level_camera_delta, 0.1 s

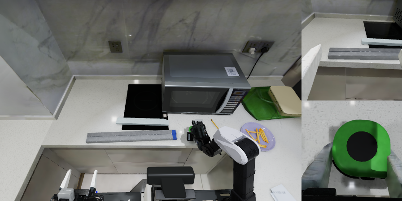R 268 842 447, 4 67 74, 100 -2 -3, 66. L -277 670 168, 2 -4 100, 100 0 -2, 101. Camera 885, 0 77 64, 100 0 0

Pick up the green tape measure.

R498484502503500501459
